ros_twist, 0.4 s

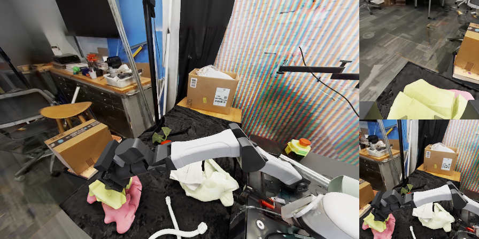R 559 424 97, 72 54 -44, 61 -79 2, 38. Camera 233 469 548, 46 -68 -57, -81 -58 4

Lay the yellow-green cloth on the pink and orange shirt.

twist: {linear: {x: -0.009, y: -0.029, z: 0.072}, angular: {x: 0.08, y: 0.05, z: -0.06}}
gripper: {position: 0.038}
